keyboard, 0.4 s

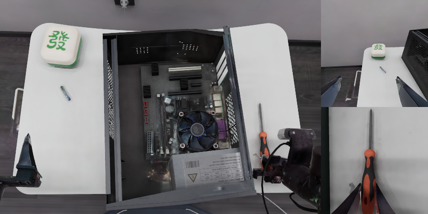R 270 683 61, -22 85 47, 97 25 0, 23. L -284 513 80, 1 27 96, 100 8 -3, 88. Camera 706, 1 96 27, 100 -1 0

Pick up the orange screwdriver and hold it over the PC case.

R> a1 f1 w1 z12
